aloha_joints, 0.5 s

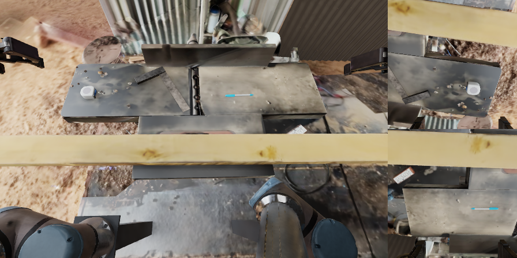R joints 45 -126 109 -94 -70 -42, 377 -405 428, 48 2 -88, -2 100 1, 87. L joints 73 -121 110 -104 -82 -21, 404 407 416, 46 1 -89, -12 99 -5, 88. Camera 69 6 752, 44 -2 -90, -2 -100 1
[1.281, -2.108, 1.916, -1.822, -1.436, -0.372, 1.00, 0.784, -2.199, 1.908, -1.632, -1.214, -0.726, 1.00]

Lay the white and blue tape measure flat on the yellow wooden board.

[1.425, -1.630, 1.773, -1.962, -1.499, -0.889, 1.00, 0.784, -2.199, 1.908, -1.632, -1.214, -0.726, 1.00]
